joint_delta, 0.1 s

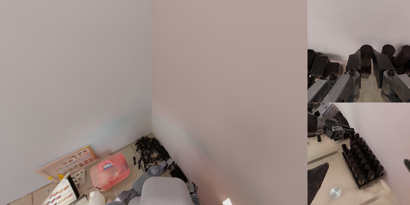R joints -115 71 27 123 12 -14 4, 297 -213 227, 80 11 -59, 15 -99 1, 101. L joints 46 -84 14 -57 -8 11 13, 512 -143 80, 51 -63 -58, -77 -63 0, 15. Camera -50 33 1539, 68 3 -73, 4 -100 0

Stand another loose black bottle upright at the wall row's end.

L497491504514502493497485
